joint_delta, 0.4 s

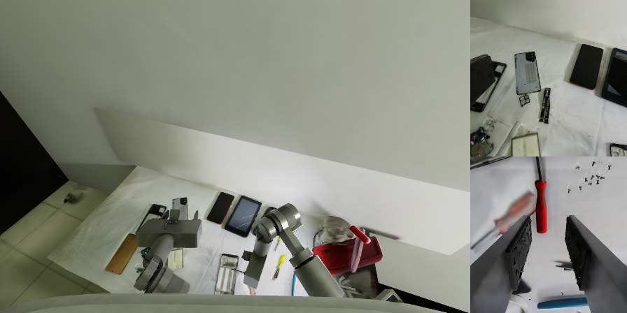R joints 123 -100 -120 -71 8 103 -35, 362 -79 56, 3 2 -100, 92 -38 2, 27. L joints -72 -107 140 -116 59 68 -35, 482 183 220, 82 0 -57, 0 -100 0, 94. Torso joints 57. Base. Camera 59 -2 904, 73 1 -69, 2 -100 1

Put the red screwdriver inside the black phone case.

R513492483538512495492499 B500500501
